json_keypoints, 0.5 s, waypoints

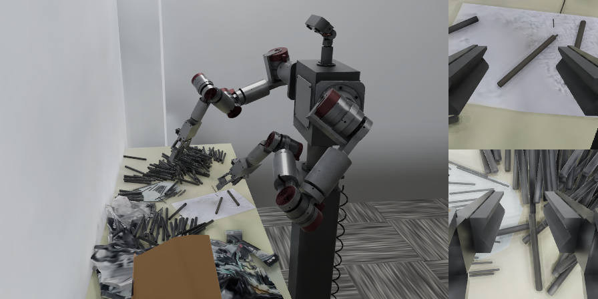R 532 -212 123, 43 -23 -87, -55 -83 -6, 35. L 339 104 121, 37 -61 -71, -86 -52 0, 58. Camera 516 1714 856, -10 -93 -34, -99 11 0
{"right": {"points": [480.4, -185.0, 227.3, 547.7, -189.4, 124.3, 517.3, -234.9, 121.0]}, "left": {"points": [294.7, 177.1, 206.0, 305.1, 84.2, 121.3, 372.0, 124.5, 121.4]}}

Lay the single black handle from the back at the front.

{"right": {"points": [594.7, -327.0, 160.3, 671.0, -331.4, 63.6, 645.1, -381.0, 61.7]}, "left": {"points": [292.7, 178.5, 205.0, 303.2, 84.6, 121.0, 371.4, 125.5, 121.5]}}
